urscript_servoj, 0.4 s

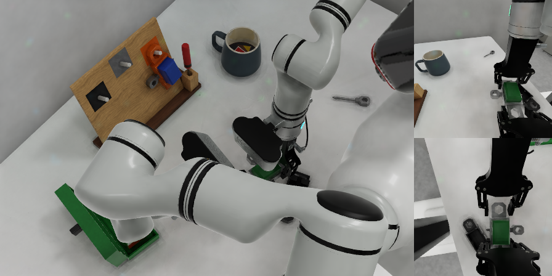R joints 72 108 27 84 65 -73 -167, 210 -17 68, 0 0 -100, 98 -21 0, 42. L joints -73 -90 40 -66 -52 -50 164, 225 58 70, -16 -70 -70, -98 21 1, 45. Camera -31 463 1079, 33 -37 -87, -75 -66 0
servoj([1.2598, 1.8888, 0.4797, 1.4617, 1.1409, -1.2790, -2.9084]) # right
rq_move(81) # right
servoj([-1.2825, -1.5644, 0.6947, -1.1544, -0.9057, -0.8659, 2.8590]) # left
rq_move(68) # left

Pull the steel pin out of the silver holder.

servoj([1.2600, 1.8880, 0.4789, 1.4623, 1.1412, -1.2782, -2.9075]) # right
rq_move(133) # right
servoj([-1.2781, -1.5630, 0.6897, -1.1596, -0.9104, -0.8590, 2.8650]) # left
rq_move(173) # left
